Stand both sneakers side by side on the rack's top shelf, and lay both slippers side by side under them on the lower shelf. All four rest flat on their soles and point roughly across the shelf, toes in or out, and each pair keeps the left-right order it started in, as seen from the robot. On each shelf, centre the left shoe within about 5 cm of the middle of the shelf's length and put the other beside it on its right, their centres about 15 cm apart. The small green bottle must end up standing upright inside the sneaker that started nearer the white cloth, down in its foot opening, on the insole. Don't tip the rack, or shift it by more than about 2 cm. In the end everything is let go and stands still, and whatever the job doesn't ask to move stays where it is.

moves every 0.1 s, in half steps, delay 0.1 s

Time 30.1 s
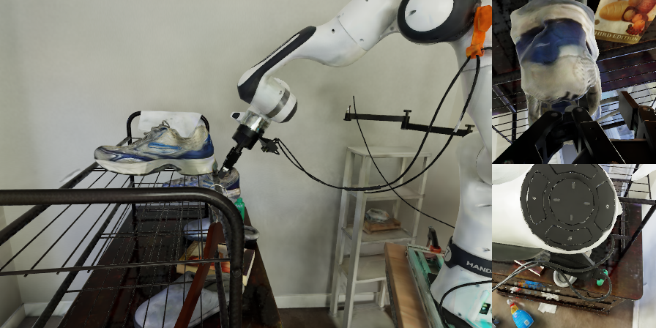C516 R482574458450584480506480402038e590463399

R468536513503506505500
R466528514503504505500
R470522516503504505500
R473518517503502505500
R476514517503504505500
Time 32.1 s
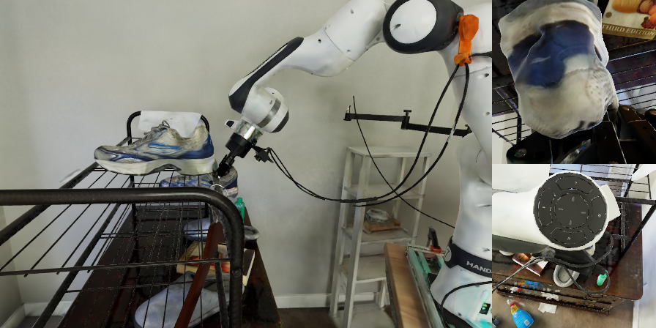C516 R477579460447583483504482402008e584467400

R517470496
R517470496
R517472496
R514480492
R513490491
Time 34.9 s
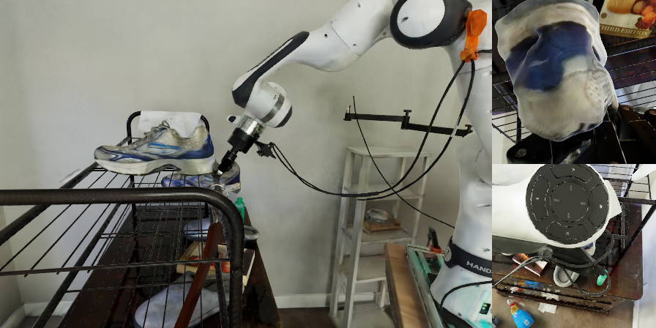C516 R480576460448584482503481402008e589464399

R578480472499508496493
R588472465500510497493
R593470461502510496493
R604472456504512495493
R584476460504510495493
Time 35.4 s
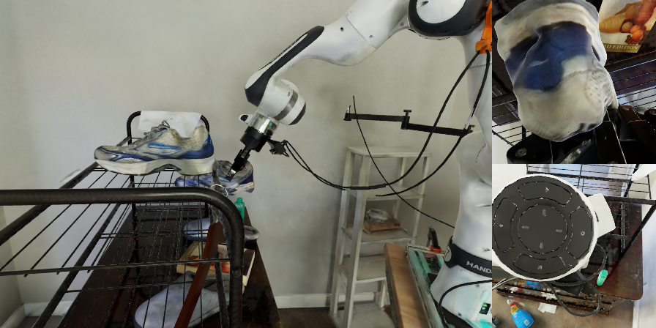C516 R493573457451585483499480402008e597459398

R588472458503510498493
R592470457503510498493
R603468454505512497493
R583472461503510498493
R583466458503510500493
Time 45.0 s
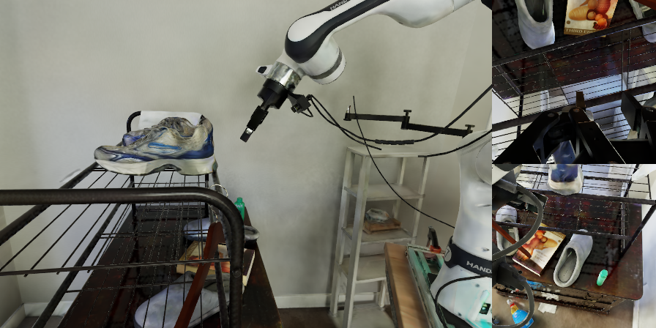C516 R502541443450586492494487401043e629449388

R521594512507508493500
R515580511505506494500
R512584516505506494508
R508584521505506494508
R506592525505508494506
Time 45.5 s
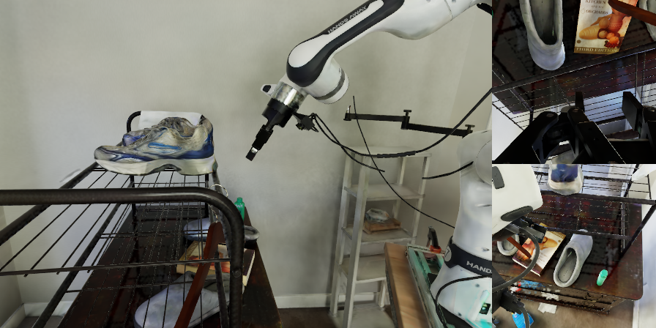C516 R506554444452588497489491401051e625449389

R504596537505508494500
R502598548505506494500
R499590554505506494500
R495582569504504495500
R490574583504504495500
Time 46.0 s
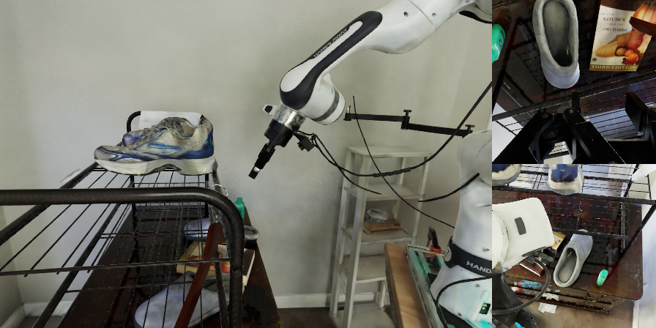C516 R510570450454589501485494401051e616451392

R485570594505504497500
R479566603505504497500
R477566607504504495500
R476564608505504494500
R475552586
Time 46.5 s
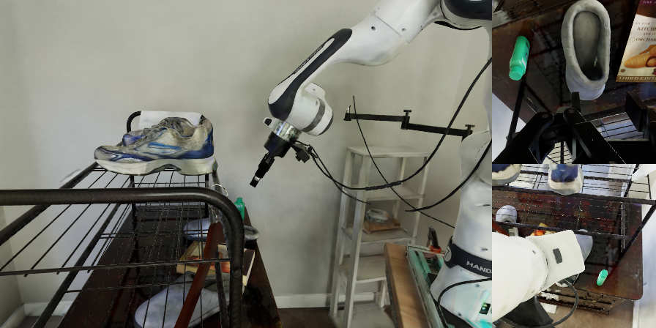C516 R511580465456590505482496402051e605455396

R476552583
R474554584500500497500
R475556589500500497500
R475550576
R476548566499500498500
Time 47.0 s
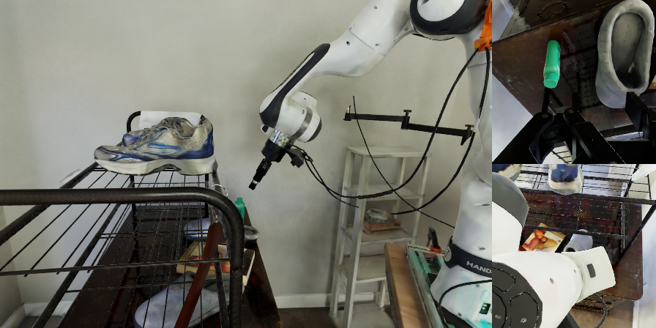C516 R511587479458590509479500402051e596460402

R473542556
R473538548
R474534543
R475530537497498500500
R477526533
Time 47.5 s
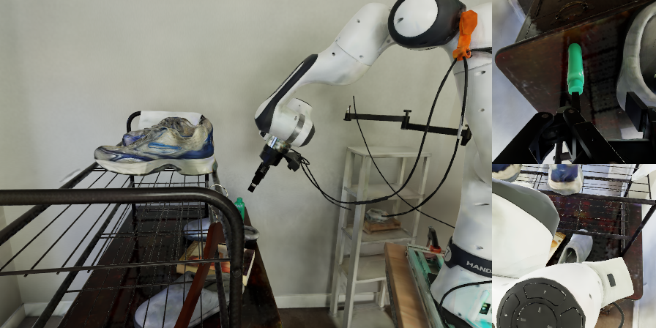C516 R510592487458590511478501403051e591465406

R476524529
R477524526
R478522525
R480522524
R479520519
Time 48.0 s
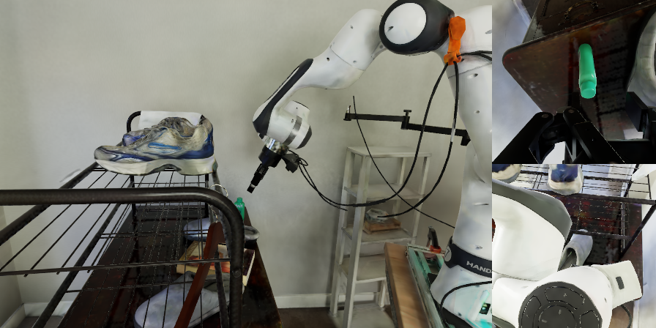C516 R510594491459590511477502403051e589467408

R480518514
R479514508
R479514505
R481512504
R482512505
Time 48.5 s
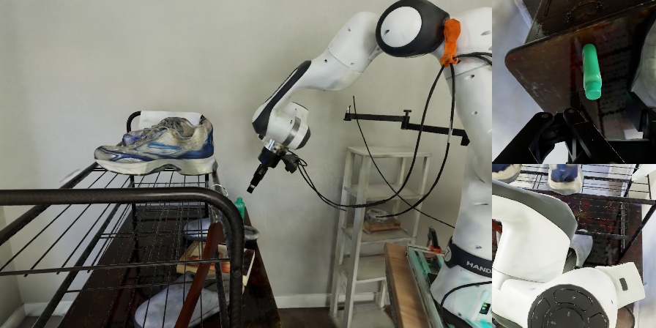C516 R509595491459590511478502403051e588468410

R485510506
R490508507
R495506503
hold
hold
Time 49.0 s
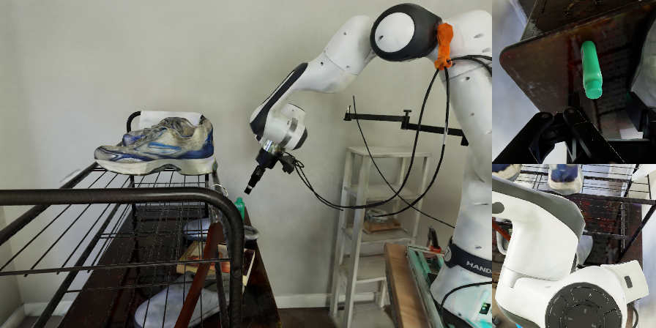C516 R507597492458591509479500402051e586470411

R502496499
R502496499
R503496498
R503496498
R503496498
R503496498
R503496498
R503496498
R503496498
R503496498
R503498498
R503498498
R505500497
R505500497
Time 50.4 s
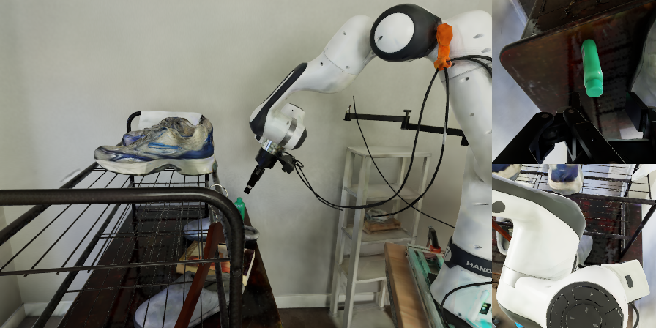C516 R507596493458590509479500402051e586470411

R505500497
R503500498
hold
hold
hold
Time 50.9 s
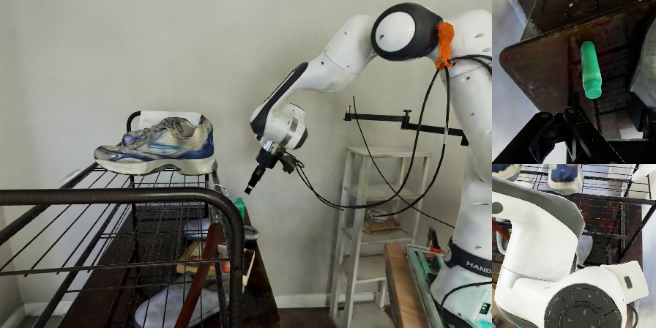C516 R507596492458590509479500402051e586471411

R488522504
R479542508500498497500
R468564510
R460580516503496498500
R453582521
R455578527
R459566529
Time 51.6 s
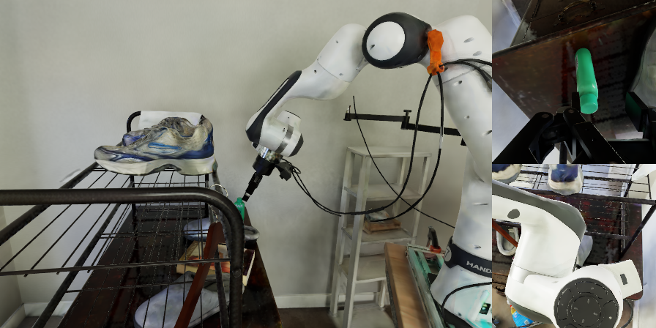C516 R504606491460591506482498402051e582475413

R463556531
R466544529506502501500
R470538526506502501500
R474528526507502503500
R479522522505502504500
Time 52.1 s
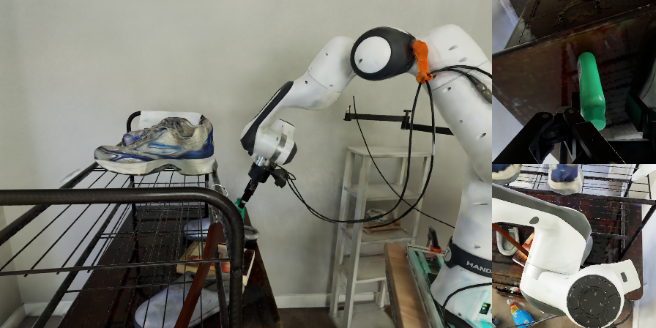C516 R501612492460592506482499402051e578480416

R481518521505504504500
R483516522504504502500
R484516519506504501500
R483516517506502501500
R486516515506502501460
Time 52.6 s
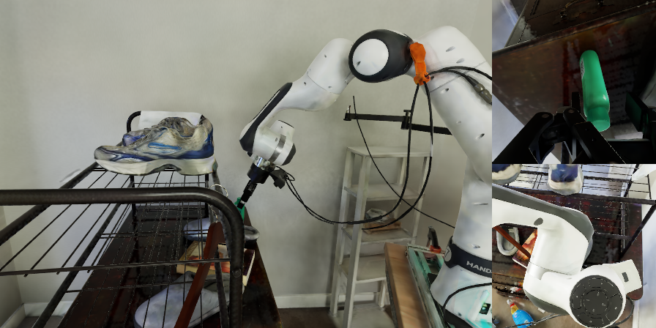C516 R500612493460591507482499402051e578481416

R488516511503502500460
R493510507503502500460
R496504505501500502462
R500498503500500500472
R503496500500500500474
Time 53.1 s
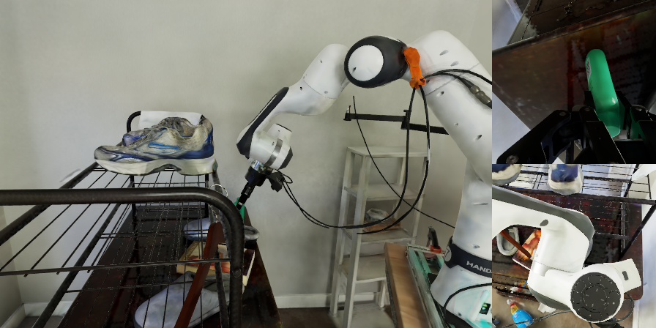C516 R499615495459591508481501402026e577483417

R503494500500500500474
R503494498500500500474
R503464498
R503434498
R503434498
R508444494
R511464485
R517482478494500495490
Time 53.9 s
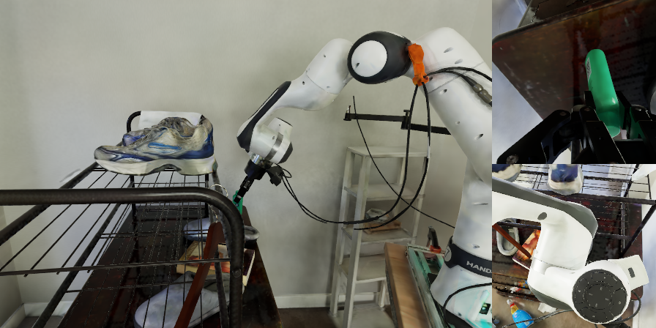C516 R497608497457590511481503402026e578481417

R519490475494500495490
R519490475494500495490
R514488478494500495490
R510488483
R506490491
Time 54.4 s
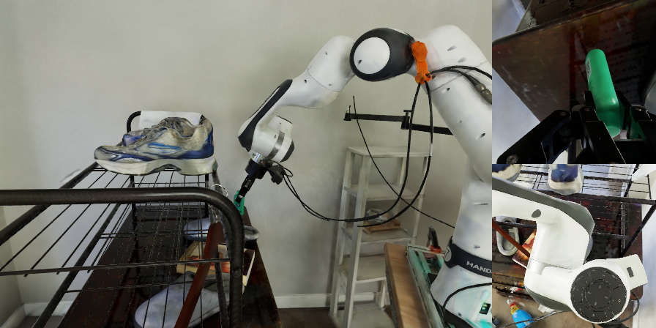C516 R499607495459591509481501402026e579480416

R503496498
hold
R500504503
R498504504
R495504503
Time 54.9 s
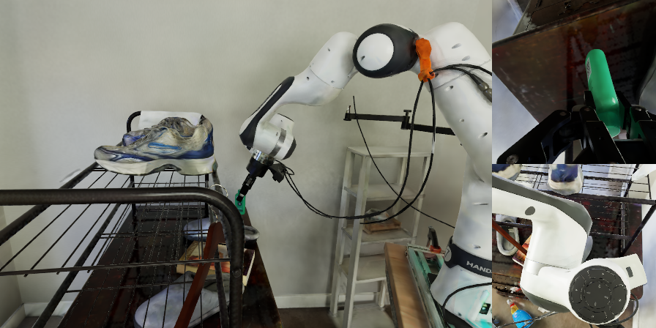C516 R499606494460591508481500402026e579478415

R495502503
R495502503
R495502503
R495502503
R495502503
R495502503
R495502503
R495502503
R495504503
R497504502
R498504501
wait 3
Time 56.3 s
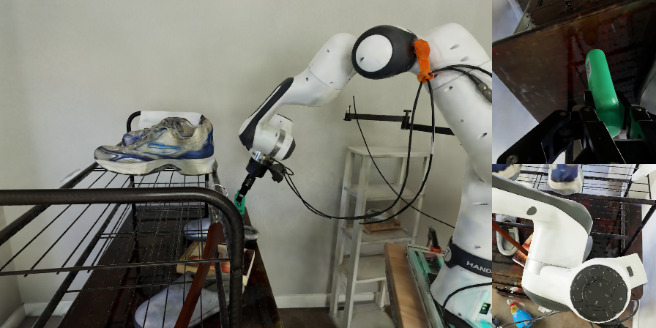C516 R499606494460591508481500402026e579478415

hold
R496454498501496502490
R492408496
R490368485500492500490
R493344473498492501490
R503352439497490500490
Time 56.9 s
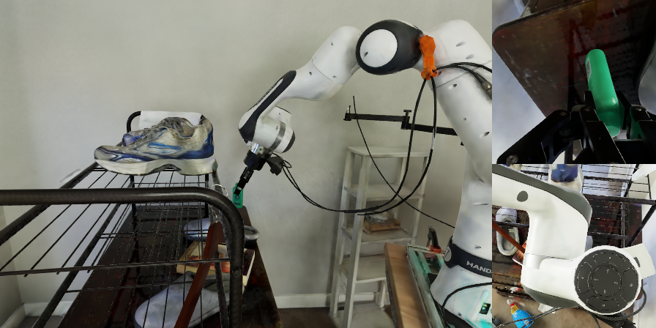C516 R496594495459591508484502401026e582474412

R515372411497492500490
R529410389496492498490
R535436380496492498490
R539452379498492497490
R539468409
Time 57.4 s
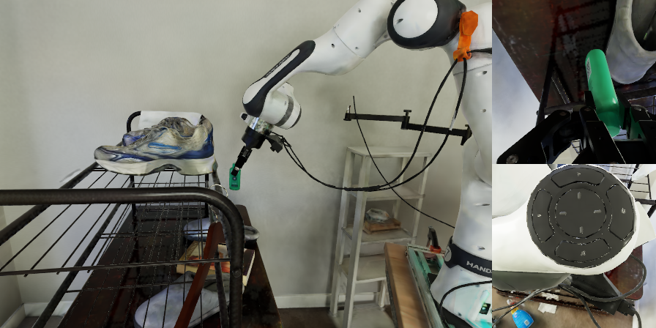C516 R494576481459591505489501401026e592463403

R538464415
R536458419500496500490
R534452413
R531432402501494502490
R529416396502494503490
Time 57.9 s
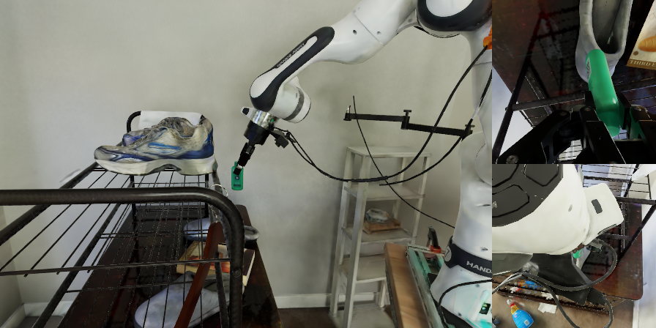C516 R496570467461592503493500400026e601457397

R528396404502492503490
R529384413501492502490
R528370432498492501490
R525360445497492502490
R520352459496490501490
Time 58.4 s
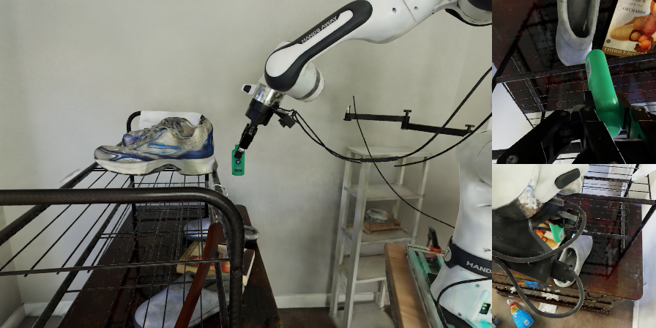C516 R497549455460592503497503400026e615451392

R514346468497490500490
R506344474497490500490
R501344477499490498490
R498348480499490498490
R495352482499490498490
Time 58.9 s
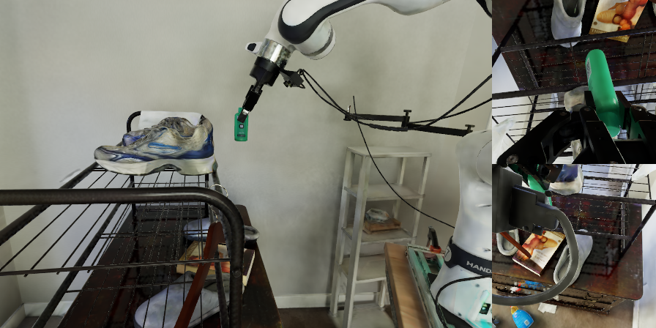C516 R498520451459591501503502400026e625449390

R474378484498490497490
R454400486498490497490
R427444490499492496490
R402478493499492496490
R392504493498492497490
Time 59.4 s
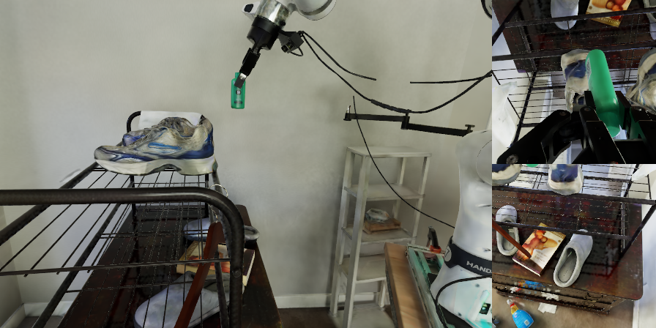C516 R492501450459591500507503400026e621450390

R384514492496494498490
R384514492494494499490
R388510491494494499490
R410504490496494501490
R420500491496494501490
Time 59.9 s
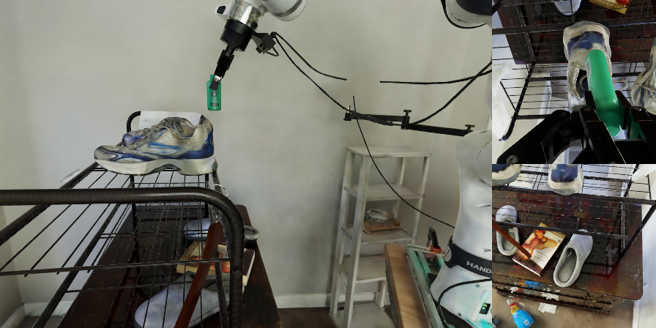C516 R474504451461592500509504400026e606454393

R430498488496494501490
R438496488494494502490
R445496488494496502490
R452496487494496502490
R459496487494496502490
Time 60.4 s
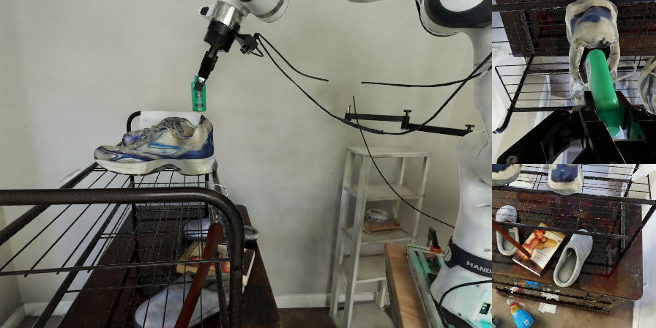C516 R465505451461592500510504401026e596458395

R464496487494496502490
R466496487494496502490
R468496489494496502490
R469496488492496503490
R475496488492496503490
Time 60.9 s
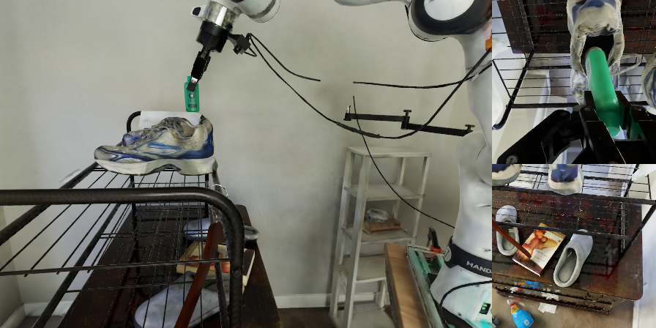C516 R461506451462592500511504401026e592461396

R480494489492496503490
R486494488494496502490
R488494486494496502490
R490494485494496502490
R491494487494496502490
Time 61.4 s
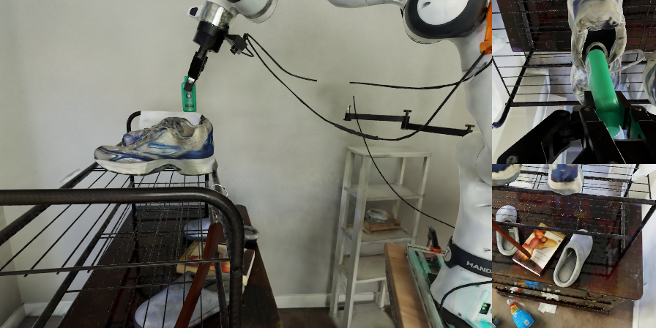C516 R459506450462592499511504401026e590462396

R493496490494498502490
R495496493
R498498497
R499500498
hold
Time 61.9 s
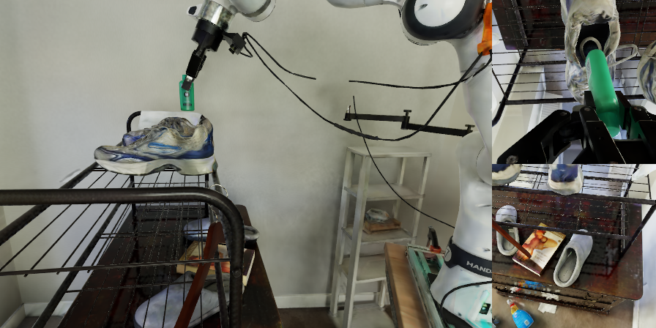C516 R458505449461592497511501401026e589463397

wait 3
R506512501500504500490
R508524501502512499490
R510546500502512499490
R508566501502514499490
R507576500503512500490
R508574497504510502490
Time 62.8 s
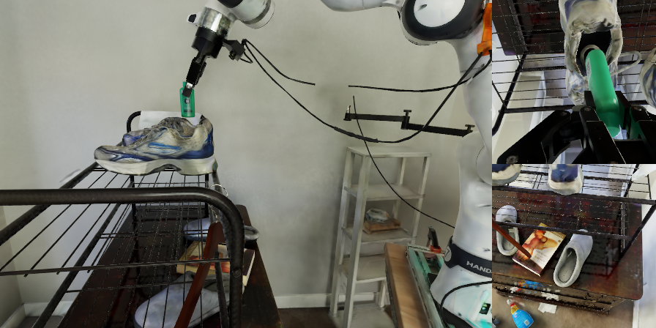C516 R458513450462593496509500400026e589463397

R507566495504508502490
R507542493504506502490
R509532491502506503490
R507526493503506505490
R507526493503504505490
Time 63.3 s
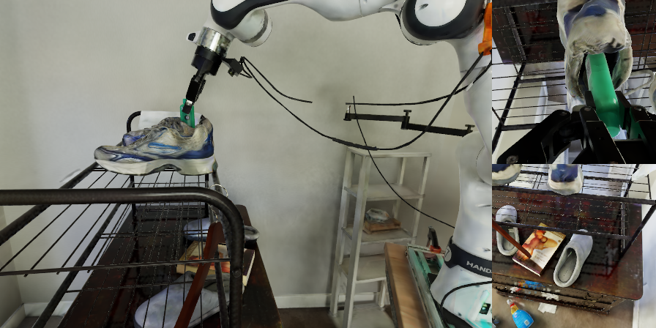C516 R458522450463593497507500400026e589463396

R509524491502504503490
R509520491
R509518491503504505490
R507518493503502505490
R506518491503502505490
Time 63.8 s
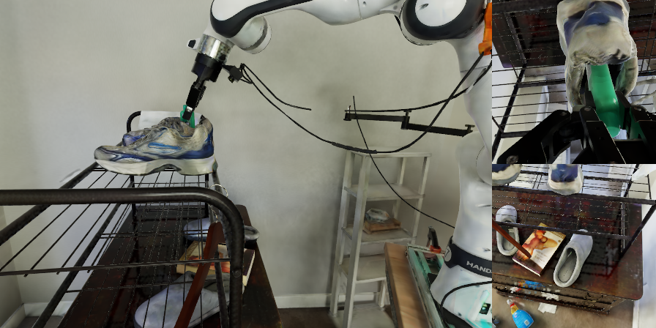C516 R458527450463593497506500400026e589463396

R507512490
R506506491
R506502491
R506502491
R506502491
R506502491
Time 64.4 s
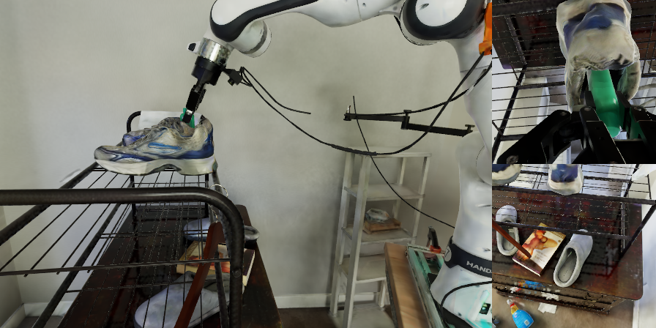C516 R458528450462593498506500400026e589462396

R510502490
R511504492
R512504496
R510504500
R505504504
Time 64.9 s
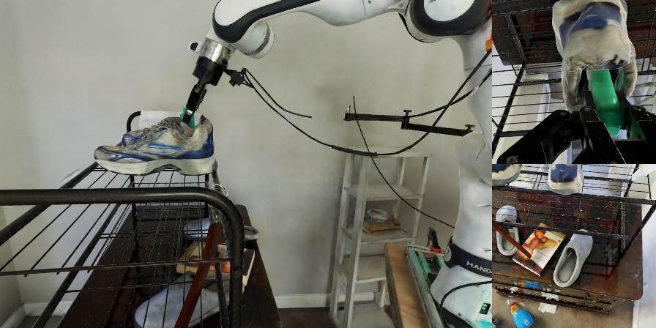C516 R459528448460592498506501400026e591461395

R501502504
R499502506
R498502504
R496502505
R496502505
R498502504
R498502504
R497502502
R497502502
R497500502
R497500502
R497500502
R497500502
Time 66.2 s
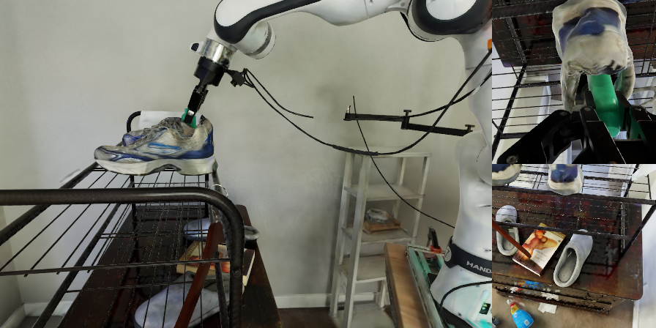C516 R460528449461592499506501400026e592461395

R497500502
R497500502500500500523
R497502502500502500523
R498500501500502500523
R498498501500502500515
R500496500500502500506
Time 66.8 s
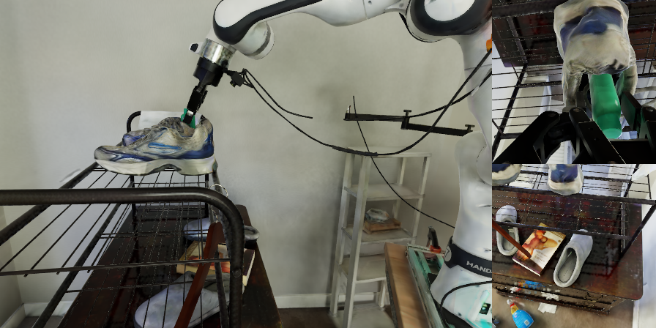C516 R459528449461592499506502400049e591461395

R500496500
R521470502
R544446503
R570434502498498497500
R593430496497494495500
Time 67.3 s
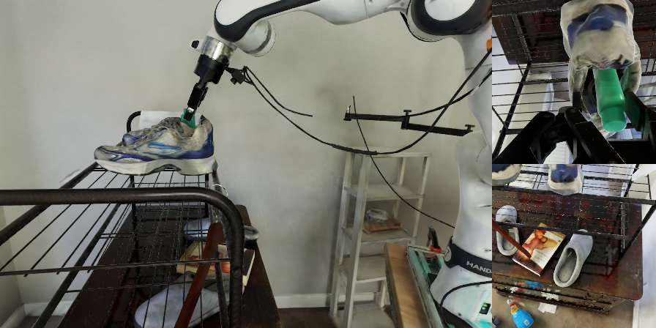C516 R461524451460592501506504400049e593460395

R590446488494494495500
R602472484494486492500
R612494482496480491500
R623508479496476488500
R629520478496474488500
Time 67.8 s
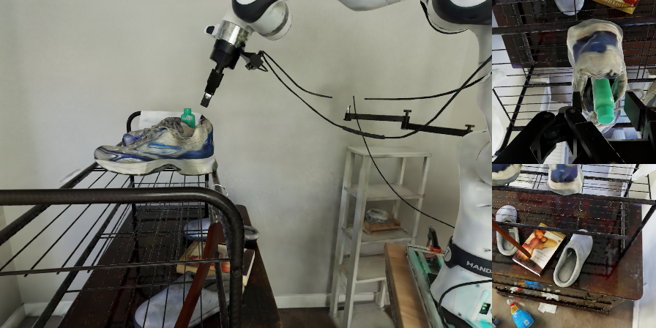C516 R474517453464593499512503401049e602456394

R631528474495472486500
R614530471496474488500
R596548469495486493500
R582566467496500498500
R569570469496506501500
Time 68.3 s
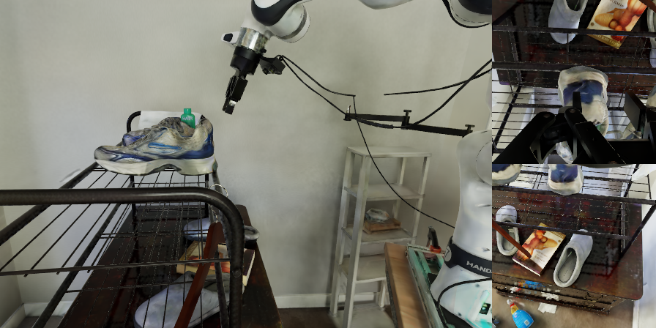C516 R489523452470595495522501402049e611452393

R555580471498510504500
R544586472498514504500
R538592471499516506500
R531568471498514504500
R529568468496514505500
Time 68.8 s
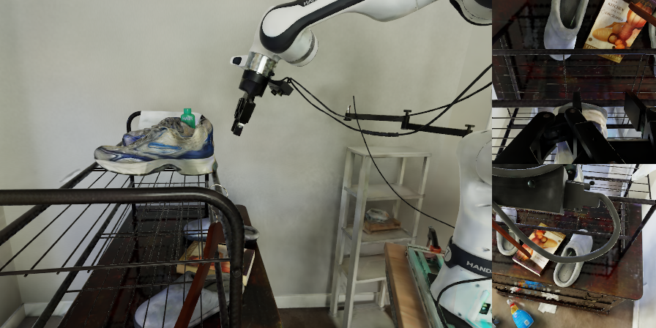C516 R495539451469595497516502401049e614451392

R526570467497516507500
R526580467497518507500
R524562468495514506500
R524568468495516506500
R519572472493518507500
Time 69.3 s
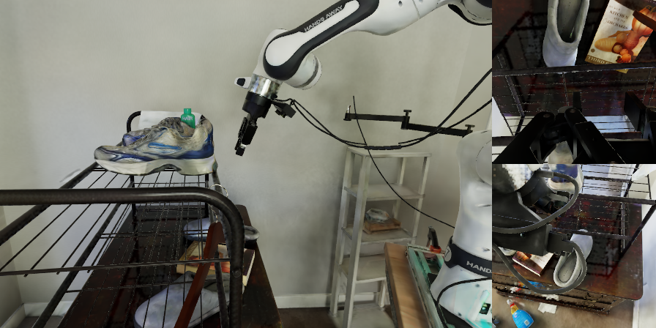C516 R498552449468595500509503400049e614451392

R519588472494520509500
R515572472495516506500
R515578477494516509500
R513580481494516512500
R516590484494516516500
